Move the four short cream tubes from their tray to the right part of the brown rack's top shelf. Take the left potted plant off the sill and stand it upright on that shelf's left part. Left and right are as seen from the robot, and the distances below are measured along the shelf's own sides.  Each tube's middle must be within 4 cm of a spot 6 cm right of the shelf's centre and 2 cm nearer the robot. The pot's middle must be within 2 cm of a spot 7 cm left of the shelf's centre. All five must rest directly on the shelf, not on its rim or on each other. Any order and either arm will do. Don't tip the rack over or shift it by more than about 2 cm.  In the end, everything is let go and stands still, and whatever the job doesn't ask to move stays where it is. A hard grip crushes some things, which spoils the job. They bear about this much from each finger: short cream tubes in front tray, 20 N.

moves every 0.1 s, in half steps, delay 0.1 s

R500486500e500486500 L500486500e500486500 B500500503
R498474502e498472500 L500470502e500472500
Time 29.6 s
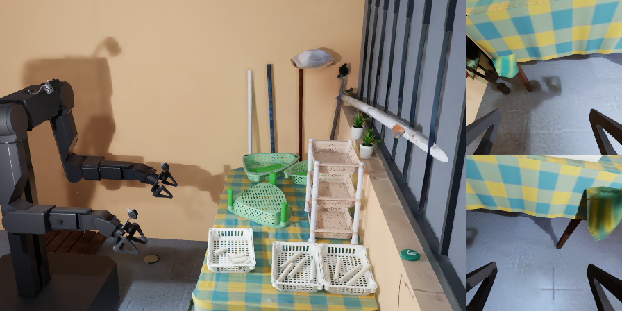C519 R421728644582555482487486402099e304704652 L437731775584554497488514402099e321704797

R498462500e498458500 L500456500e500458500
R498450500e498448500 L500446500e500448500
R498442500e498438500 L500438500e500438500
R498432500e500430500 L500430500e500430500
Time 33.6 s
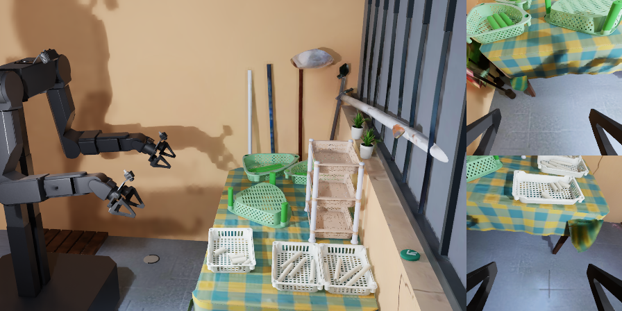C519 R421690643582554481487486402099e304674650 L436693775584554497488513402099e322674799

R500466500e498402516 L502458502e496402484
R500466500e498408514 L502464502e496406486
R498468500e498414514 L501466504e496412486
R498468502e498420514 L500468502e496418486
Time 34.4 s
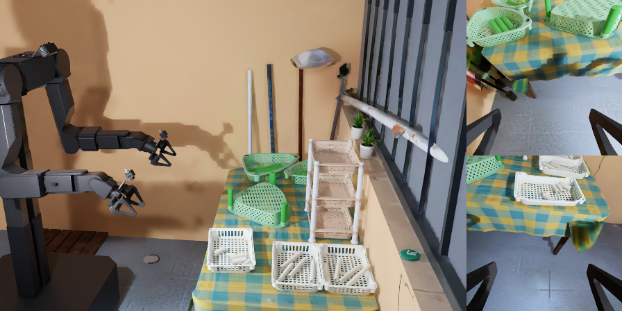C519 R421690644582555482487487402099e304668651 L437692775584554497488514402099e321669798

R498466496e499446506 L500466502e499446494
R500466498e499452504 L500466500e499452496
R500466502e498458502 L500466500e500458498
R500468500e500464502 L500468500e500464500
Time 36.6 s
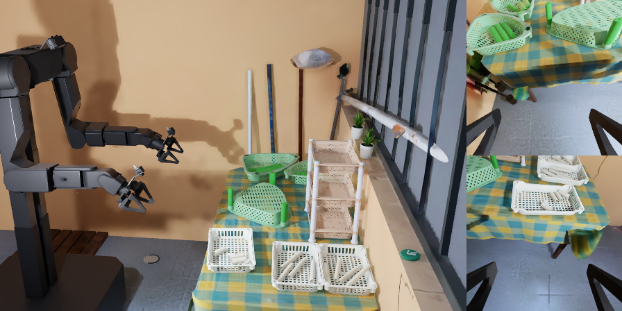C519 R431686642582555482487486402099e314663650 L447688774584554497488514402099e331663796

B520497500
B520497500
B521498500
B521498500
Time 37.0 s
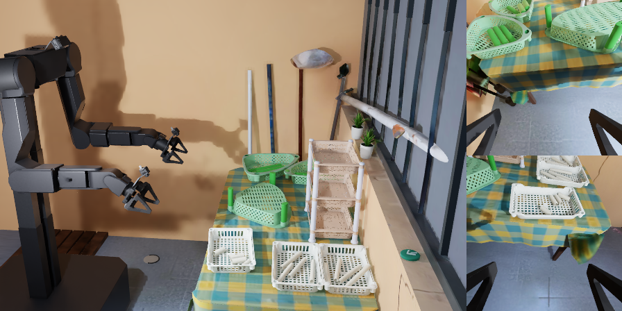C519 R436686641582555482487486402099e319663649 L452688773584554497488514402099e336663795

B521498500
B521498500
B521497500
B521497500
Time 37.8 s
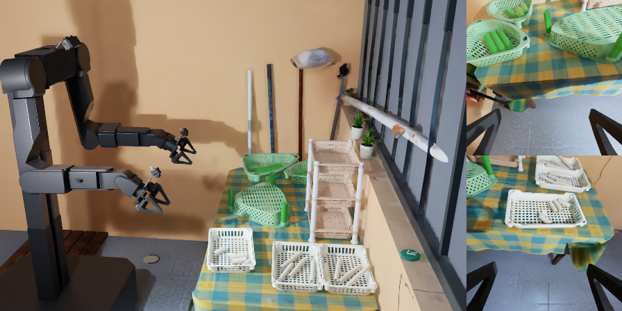C519 R446686639582555482487486402099e329663647 L462688771584554497488514402099e346663792

B520498500
B521497500
B521497500
B521497500
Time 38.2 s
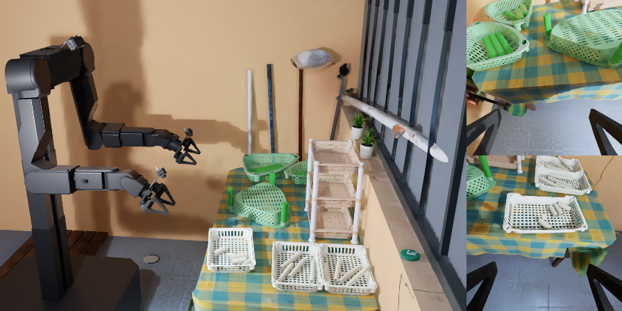C519 R451686638582555482487486402099e334663646 L467688770584554497488514402099e351663792

B521497500
B521498500
B521498500
B521498500
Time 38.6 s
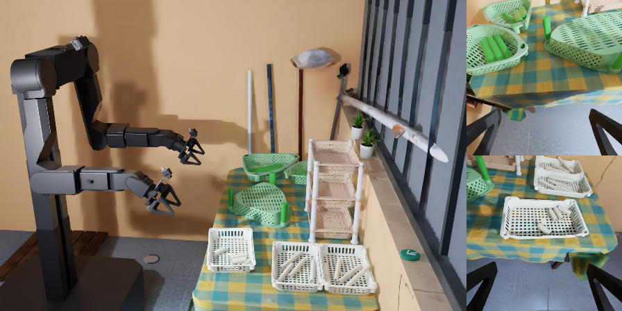C519 R456686637582555482487486402099e339663645 L472688769584554497488514402099e356663790

B521498500
B520497500
B520497500
B520497500
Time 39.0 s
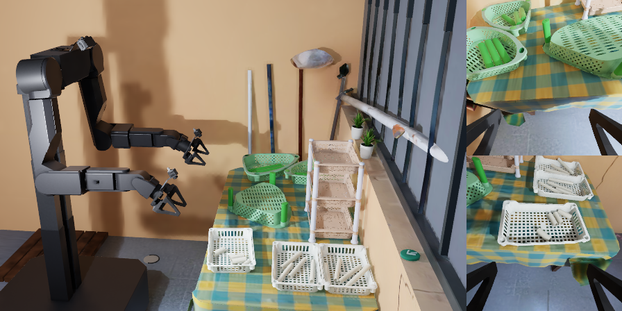C519 R461686636582555482487486402099e344663644 L477688768584554497488514402099e361663789

B521498500
B521498500
B521498500
B521498500
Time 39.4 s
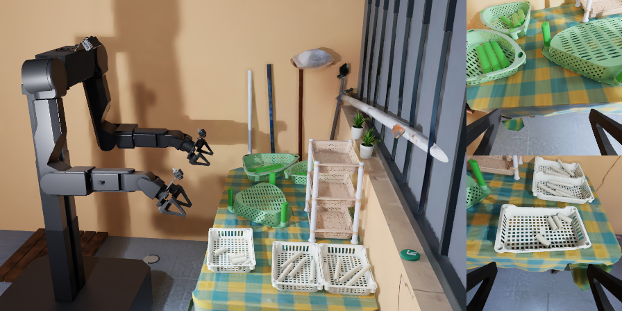C519 R466686635582555482487486402099e349663643 L482688767584554497488514402099e366663788

B521497500
B521497500
B521497500
B521498500
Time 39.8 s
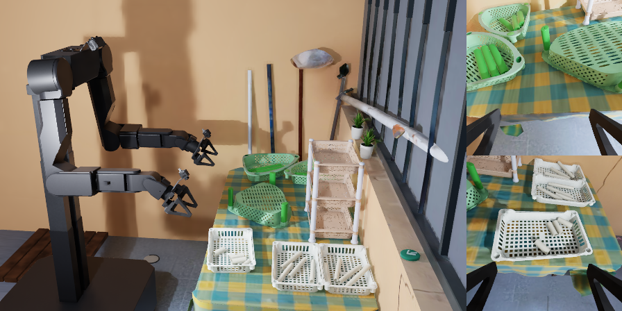C519 R471686634582555482487486402099e354663642 L487688765584554497488514402099e372663787

B520498500
B520498500
B520498500
B521497500
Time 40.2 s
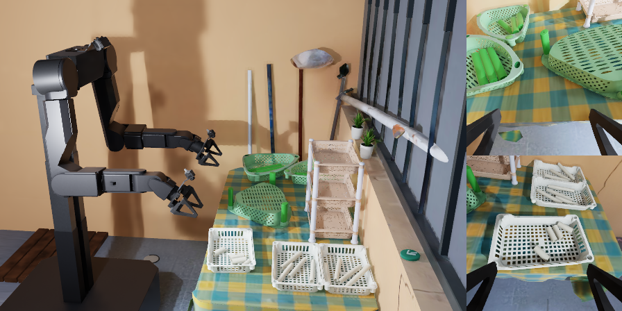C519 R476686633582555482487486402099e359663641 L492688765584554497488514402099e376663786

B521497500
B521497500
B521498500
B521498500
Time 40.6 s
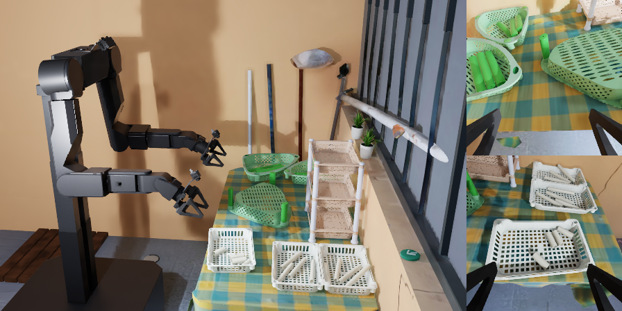C519 R481686632582555482487486402099e364663640 L497688764584554497488514402099e381663785

B521498500
B521498500
B521497500
B521497500
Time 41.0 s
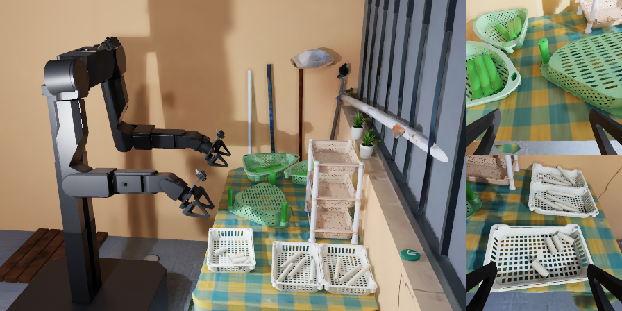C519 R486686631582555482487486402099e369663639 L502688763584554497488514402099e386663784

B521497500
B521498500
B520498500
B520498500
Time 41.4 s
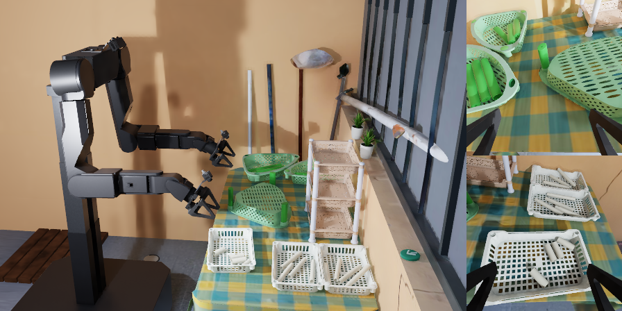C519 R491686630582555482487486402099e374663638 L507688762584554497488514402099e391663783

B520498500
B521497500
B521497500
B521497500
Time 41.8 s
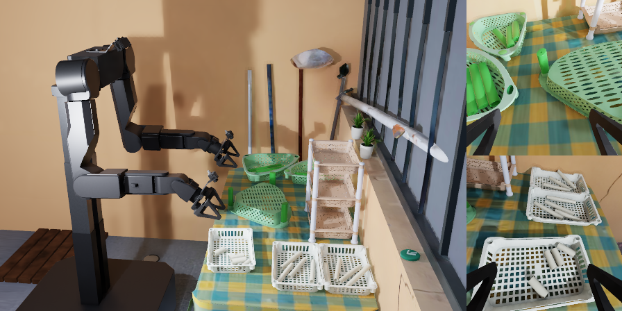C519 R496686629582555482487486402099e379663637 L512688760584554497488514402099e397663782

B521498500
B521498500
B521498500
B521498500
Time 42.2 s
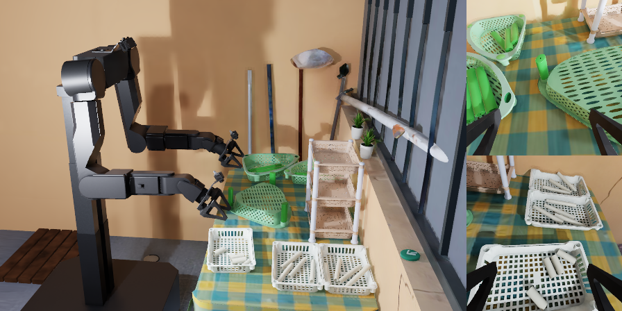C519 R501686628582555482487486402099e384663636 L517688759584554497488514402099e402663781

B520497500
B520497500
B520497500
B521498500
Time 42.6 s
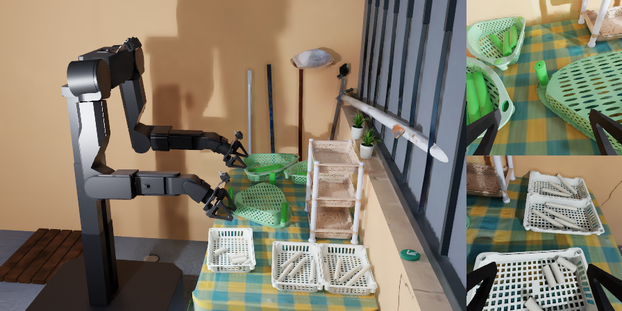C519 R506686627582555482487486402099e389663635 L522688758584554497488514402099e406663780

B521498500
B521498500
B521498500
B521498500
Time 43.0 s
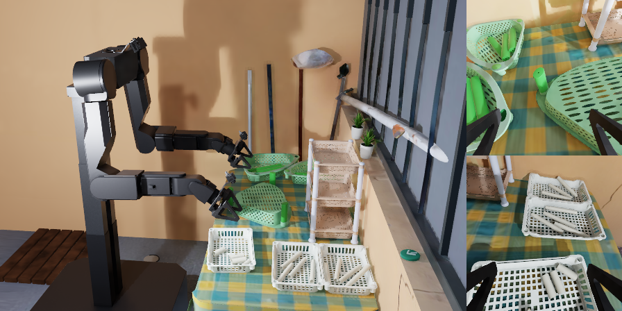C519 R511686626582555482487486402099e394663634 L527688758584554497488514402099e411663779

B521497500
B521497500
B521497500
B521498500
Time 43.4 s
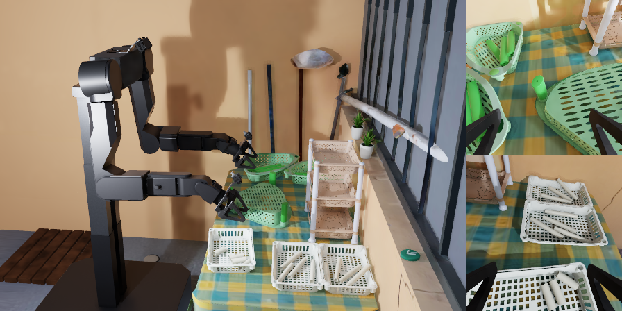C519 R516686625582555482487486402099e399663633 L532688756584554497488514402099e416663778

B520498500
B520498500
B520498500
B521497500
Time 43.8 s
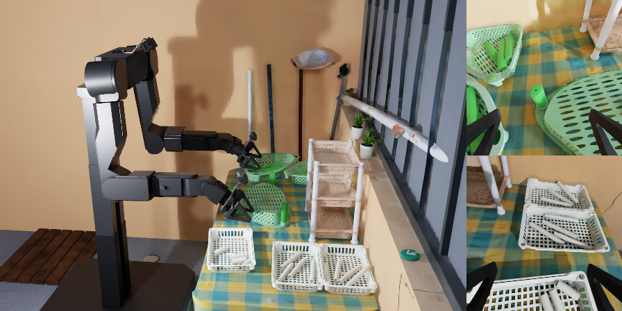C519 R521686624582555482487486402099e404663632 L537688756584554497488514402099e421663777

B521497500
B521497500
B521497500
B521498500
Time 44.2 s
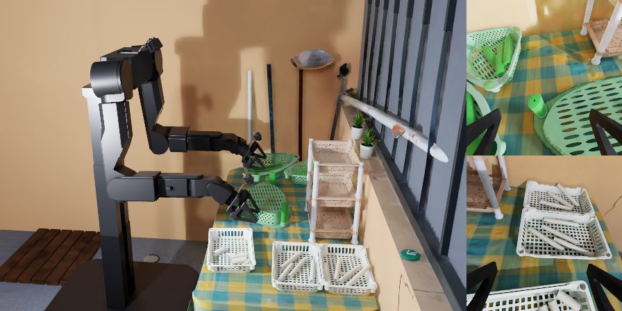C519 R526686623582555482487486402099e409663631 L542688754584554497488514402099e426663776

B521498500
B521498500
B521498500
B521498500
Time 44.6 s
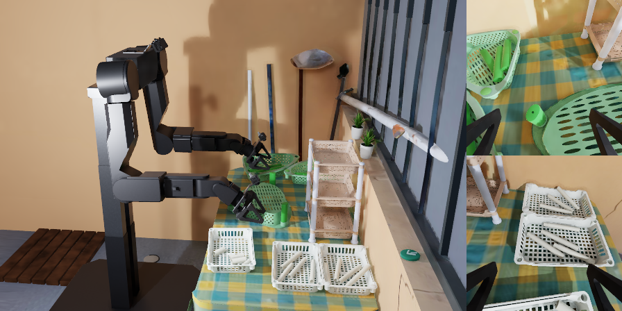C519 R531686622582555482487486402099e414663630 L547688753584554497488514402099e431663775

B520497500
B520497500
B520497500
B521498500
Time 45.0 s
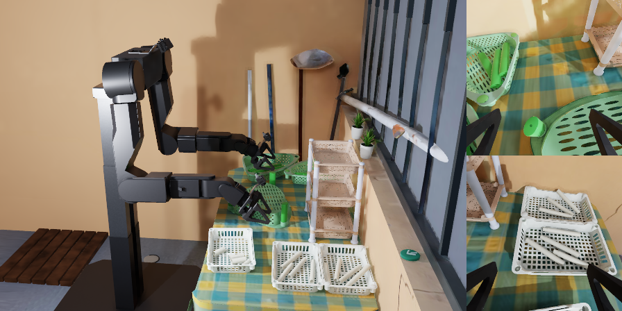C519 R536686621582555482487486402099e419663629 L552688752584554497488514402099e436663774

B521498500
B521498500
B521498500
B521497500
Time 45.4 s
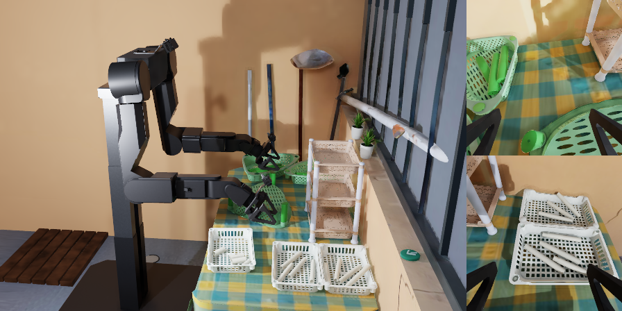C519 R541686620582555482487486402099e424663628 L557688751584554497488514402099e441663773

B521497500
B521497500
B521498500
B521498500
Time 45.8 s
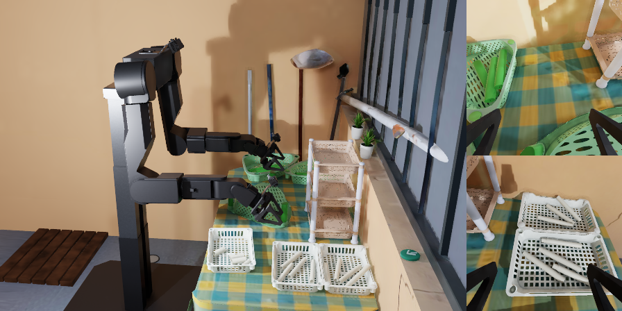C519 R546686618582555482487486402099e429663627 L562688750584554497488514402099e447663772

B520498500
B520498500
B520498500
B521497500
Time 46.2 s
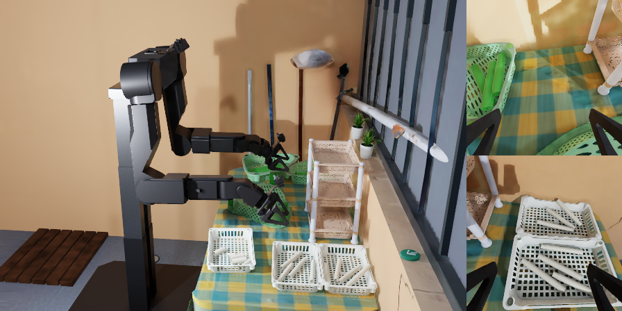C519 R551686617582555482487486402099e434663626 L567688749584554497488514402099e452663771

B521497500
B521497500
B521497500
B521498500
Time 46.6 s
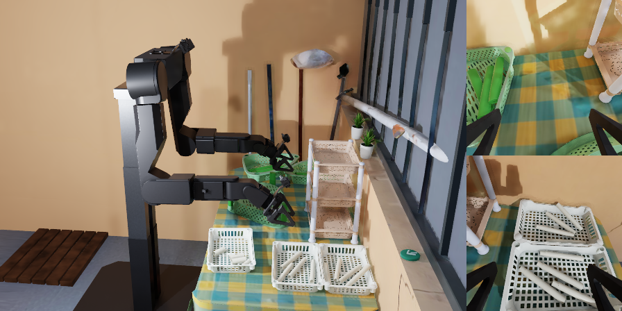C519 R556686616582555482487486402099e439663625 L572688748584554497488514402099e456663770

B521498500
B521498500
B521498500
B521498500
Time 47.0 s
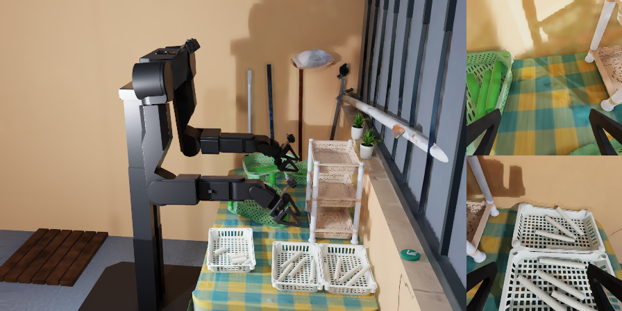C519 R561686615582555482487486402099e444663624 L577688747584554497488514402099e461663769

B520497500
B520497500
B520497500
B516498500
